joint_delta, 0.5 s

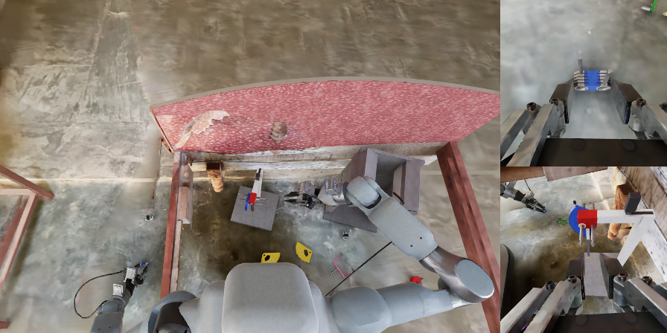R joints 3 13 -43 115 53 -24 -48, 395 -117 466, 14 75 -65, 98 -18 0, 18. L joints 98 -42 -21 -54 -47 -24 26, 202 559 11, 69 -12 -71, -17 -99 0, 40. Camera 53 30 1549, 40 -1 -91, -1 -100 0

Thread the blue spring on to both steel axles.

R500500500500500500500501 L560527475440479507481460
